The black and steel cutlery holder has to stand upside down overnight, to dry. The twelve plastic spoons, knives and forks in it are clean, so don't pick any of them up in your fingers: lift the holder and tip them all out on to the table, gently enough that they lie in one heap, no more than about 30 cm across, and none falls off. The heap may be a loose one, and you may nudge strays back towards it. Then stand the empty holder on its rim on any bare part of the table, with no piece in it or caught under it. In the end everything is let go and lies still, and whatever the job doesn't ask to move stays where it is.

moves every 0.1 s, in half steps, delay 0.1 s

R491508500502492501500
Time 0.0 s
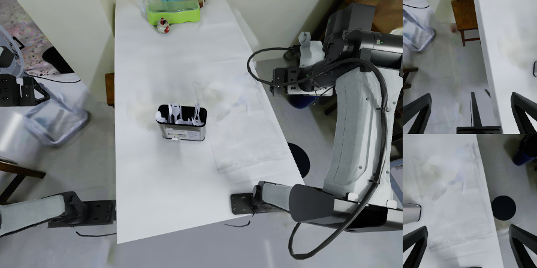C564 R564602342500587550600499501098 L386604332499589546600499504098

R482516500505484504500
R467528500509470509500
R454526503516460512500
R445524505523452513500
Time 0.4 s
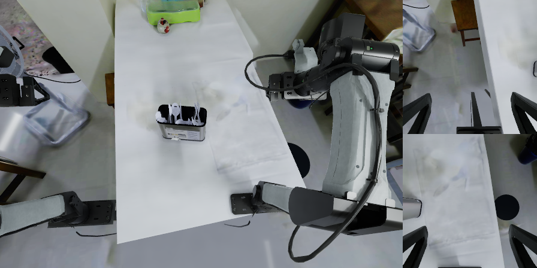C564 R561609340493588547599503510098 L386604332499589546600499504098

R442520510526448515500
R441520512528446516500
R440520514528444516500
R439520513528444516500
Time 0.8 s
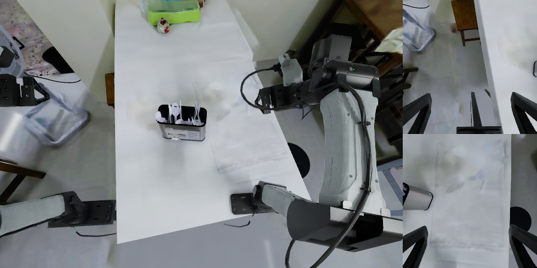C564 R553616340475584549594508533098 L386604332499589546600499504098

R437520512529444518500
R438520510529444518500
R436518509529444518500
R437516508529444518500
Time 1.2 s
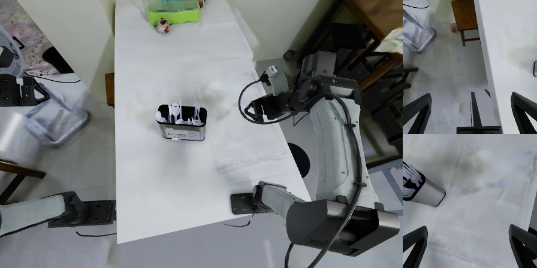C564 R546624340457578547583512555098 L386604332499589546600499504098

R437518508529444518500
R436522505526444519500
R434528504525442521500
R432528503525442521500
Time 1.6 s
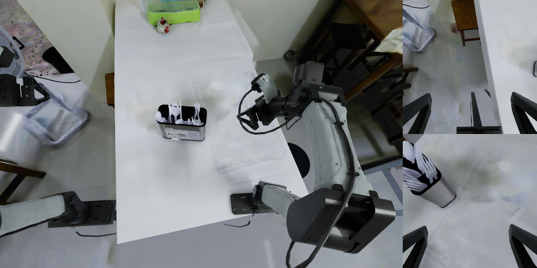C564 R539630340442570541567512574098 L386604332499589546600499504098

R433526501525442521500
R434524500525442521500
R433526497525442523500
R438524495523446522500
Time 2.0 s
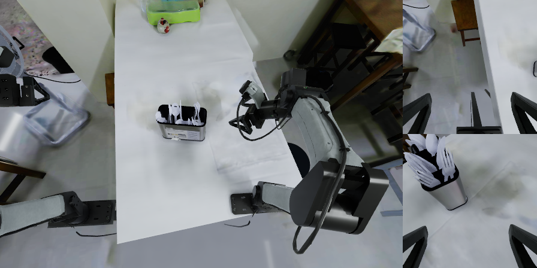C564 R530638341427562527541509591098 L386604332499589546600499504098

R443520493521452521500
R452512495517460519500
R463502494514472518500
R467500491510476516500
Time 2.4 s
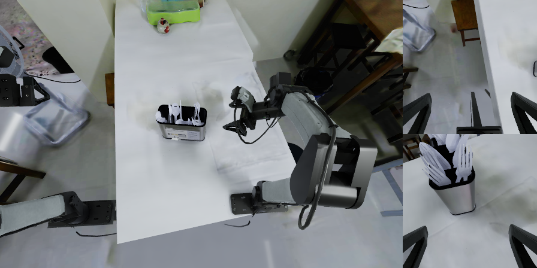C564 R525642341420557518525504597098 L386604332499589546600499504098

R471498491508478515500
R469500490506478516500
R471502491504480515500
R473498492504482515500
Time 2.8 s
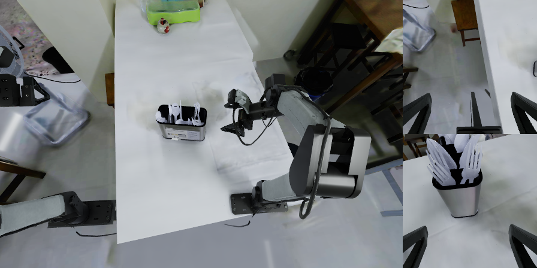C564 R523644340418555514517502598098 L386604332499589546600499504098

R472496493504482515500
R474494494504484515500
R478490494503488512500
R484484497503492512500
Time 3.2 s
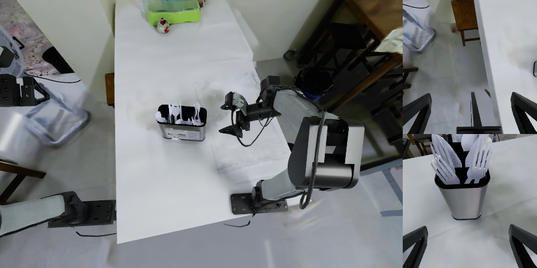C564 R521646340416553509511500599098 L386604332499589546600499504098

R486482498501494512500
R487482498501494512500
R488482497499496511500
R488484497498496508500
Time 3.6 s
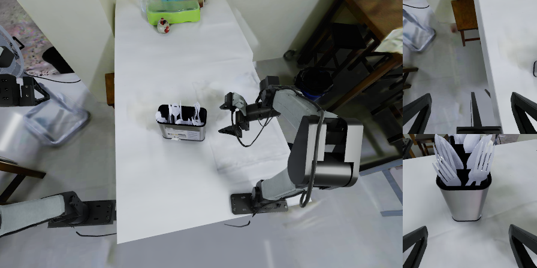C564 R520645340414551509509499600098 L386604332499589546600499504098

R491488496497498505500
R495494496
hold
hold
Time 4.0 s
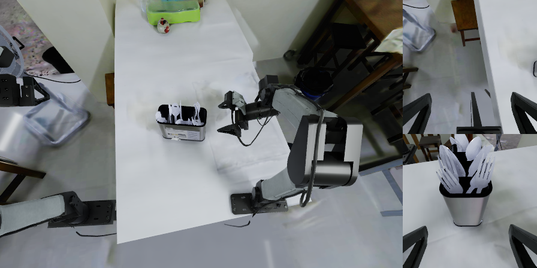C564 R519644339413549507508500600098 L386604332499589546600499504098

hold
hold
hold
R493512501501500507500
R484524501501500516500
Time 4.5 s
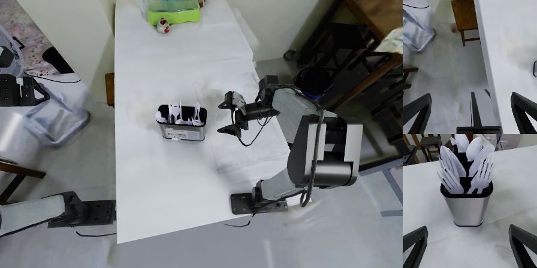C564 R519644340413548507508500600098 L386604332499589546600499504098

R471540501501500525500
R462552502501500531500
R457544506503502530500
R456532513507502528500
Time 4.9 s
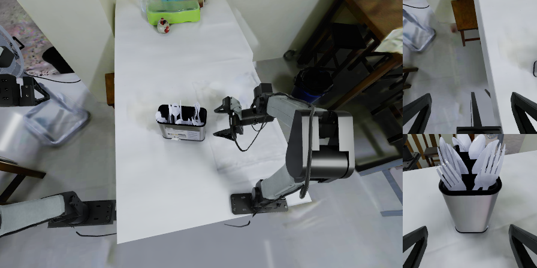C564 R514652338408538506507503600098 L386604332499589546600499504098

R458518518509504524500
R459512521509504522500
R465510519508504520500
R466506519507502517500
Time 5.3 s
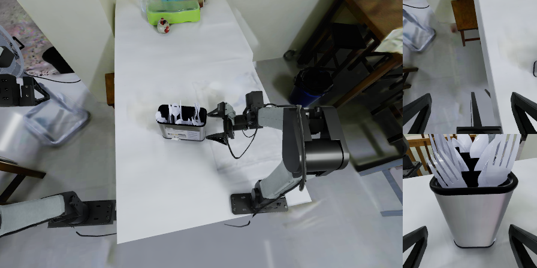C564 R508656338404528507508503600098 L386604332499589546600499504098

R476500517507502512500
R480500515506502512500
R480502508506504512500
R480506506504502511500
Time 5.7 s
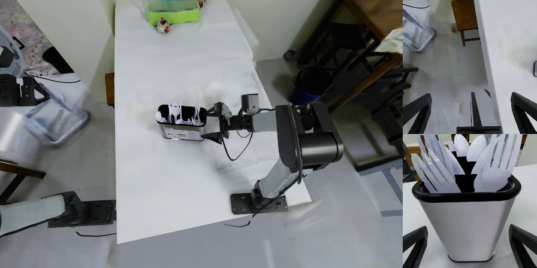C564 R504657340403522507508503600098 L386604332499589546600499504098

R487502505504502506500
R487498509506502505500
R488498507506502505500
R483504503504502506500
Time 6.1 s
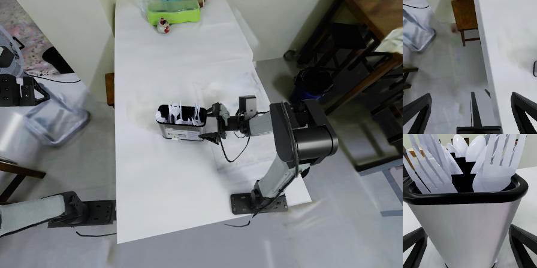C564 R502658341402519507508502600098 L386604332499589546600499504098

R485508499504502506500
R490502502505504504500
R496498505505504503500
R499494506505504503500
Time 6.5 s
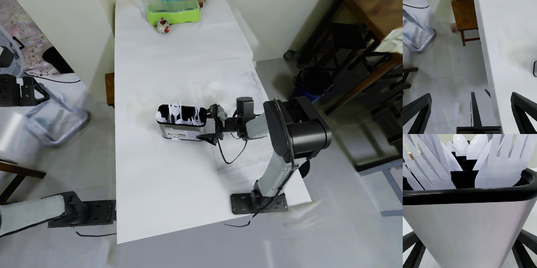C564 R500658340402517507508502600098 L386604332499589546600499504098

hold
hold
hold
hold
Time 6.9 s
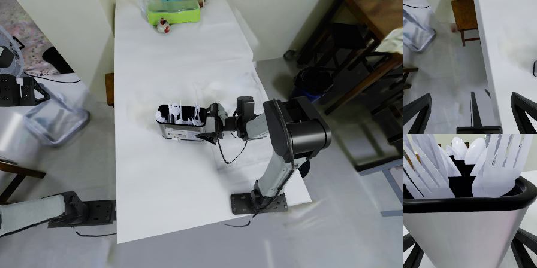C564 R500658341402516508508502600098 L386604332499589546600499504098

hold
hold
hold
hold
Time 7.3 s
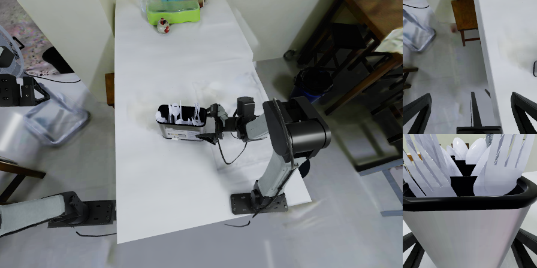C564 R500658341402516508509501600098 L386604332499589546600499504098

hold
R500504500
R500504500499502497460
R500504500501500498460
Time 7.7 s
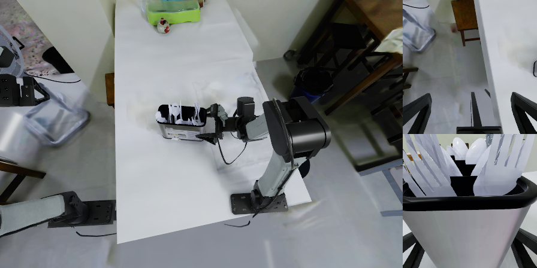C564 R500658341402516509509501600082 L386604332499589546600499504098

R500502500500500500460
R500502500500500500460
R500502500500500500460
hold
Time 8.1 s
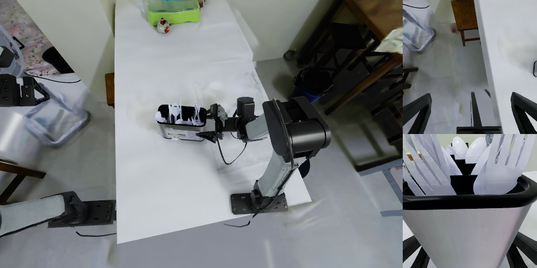C564 R500658341402516509509501600082 L386604332499589546600499504098

hold
R499488502499500497490
R499474502497500496490
R497458505493500492490
R497442507487500490490
R496434514484500488490
R496428514484498488490
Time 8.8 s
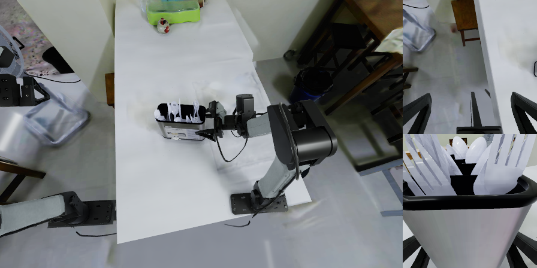C564 R500654342403525509511510599082 L386604332499589546600499504098

R493426514483498485490
R490424515481496484490
R488420516475498482490
R486418515472498480490
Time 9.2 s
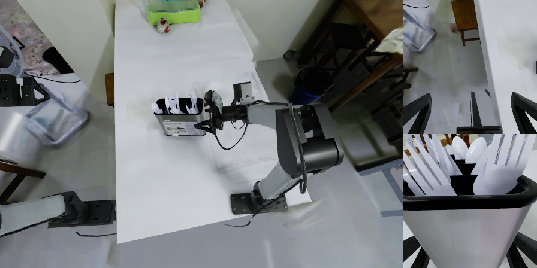C564 R498648347408538506515521596082 L386604332499589546600499504098

R485418517466500479490
R482420516462502482490
R479426517457506484490
R480432515452510484490
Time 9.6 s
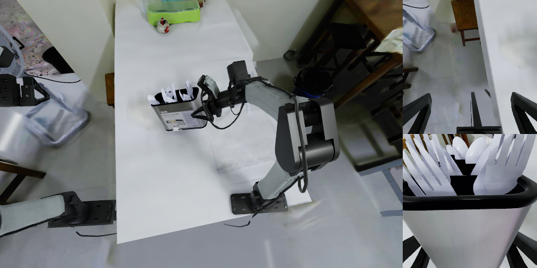C564 R496642352414552502521532592082 L386604332499589546600499504098

R479434517451514488490
R477434520449516491490
R479440521447520499490
R478446523446522506490
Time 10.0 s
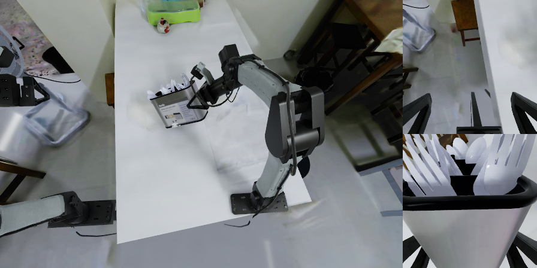C564 R494639358421562495534549580082 L386604332499589546600499504098

R478456523446522512490
R476460526448524517490
R474464532448524522490
R474472532447524523490
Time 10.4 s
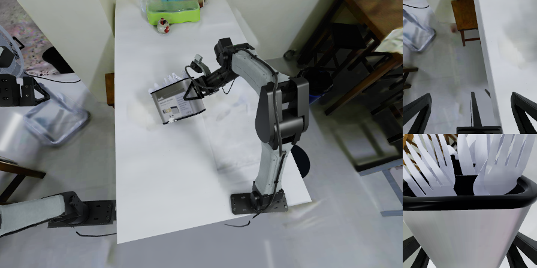C564 R492641364422562490544566561082 L386604332499589546600499504098

R475478535446524525490
R476484533445524527490
R480486533446522525490
R481490535446522525490
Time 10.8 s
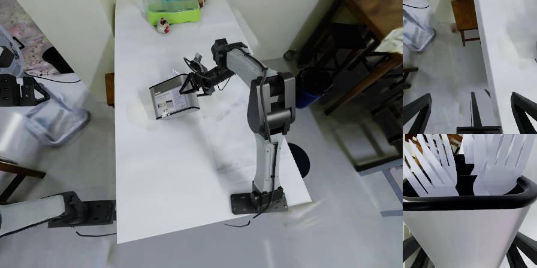C564 R488645369417554485546581536082 L386604332499589546600499504098

R484488534447522523490
R485486531447522523490
R490478526447522523490
R492472523449522524490
